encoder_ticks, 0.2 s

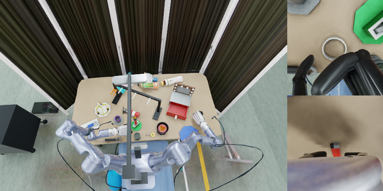R joints 30 -107 -113 -39 6 96 0, 357 -539 31, 32 -39 -86, 78 63 0, 37, tips -11 91 131, -25 117 152, -27 73 96, -43 81 86, -57 79 69. L joints -52 -72 6 -102 111 43 46, 261 102 59, 0 0 -100, -1 -100 0, 75, tips 27 71 139, 43 134 148, 37 72 85, 53 78 76, 67 77 62. Camera -114 -38 1331, 48 -2 -88, -6 -100 -1
2391,828,760,1610,2118,3137,2052,37,-11,91,131,-25,117,152,-27,73,96,-43,81,86,-57,79,69,1460,1228,2121,891,3317,2534,2572,75,27,71,139,43,134,148,37,72,85,53,78,76,67,77,62

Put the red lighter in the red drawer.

2364,844,753,1685,2113,3090,2050,44,-11,91,131,-25,116,151,-27,73,96,-43,81,86,-57,79,69,1460,1228,2121,891,3317,2534,2572,74,27,71,139,43,134,148,37,72,85,53,78,76,67,77,62
